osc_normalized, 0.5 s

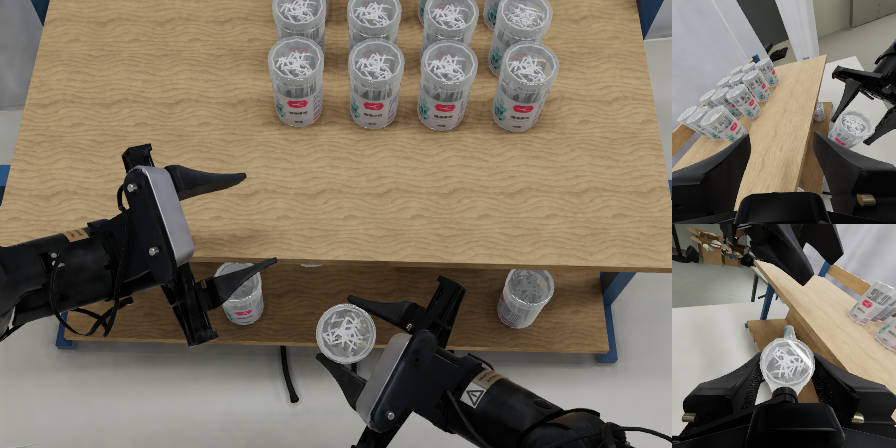R 255 -3 281, 60 69 -39, 80 -51 32, 51. L 328 82 363, 43 -81 -38, -88 -30 -36, 66. Camera 5 20 989, 45 -2 -89, -5 -100 0

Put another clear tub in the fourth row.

[-0.194, 0.018, 0.366, -0.128, -0.228, 0.478, 0.79, -0.390, -0.041, 0.062, 0.155, -0.214, -0.191, -0.36]
